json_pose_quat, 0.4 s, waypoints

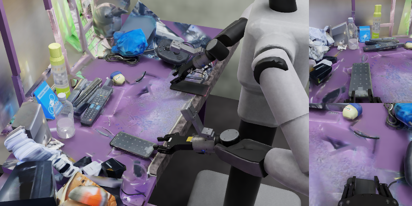R 380 -242 39, 68 -6 -73, 9 -98 16, 44. L 303 192 61, 93 -6 -37, -6 -100 0, 32. Camera 27 1017 930, 26 -74 -62, -94 -34 0
{"right": {"position": [0.380, -0.242, 0.039], "rotation": [0.058, 0.928, 0.069, 0.361], "gripper": 0.044}, "left": {"position": [0.303, 0.192, 0.061], "rotation": [0.018, 0.827, -0.027, 0.561], "gripper": 0.032}}

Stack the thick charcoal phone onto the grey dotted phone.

{"right": {"position": [0.294, -0.241, 0.059], "rotation": [0.231, 0.770, 0.290, 0.519]}, "left": {"position": [0.303, 0.193, 0.061], "rotation": [0.018, 0.823, -0.027, 0.567]}}
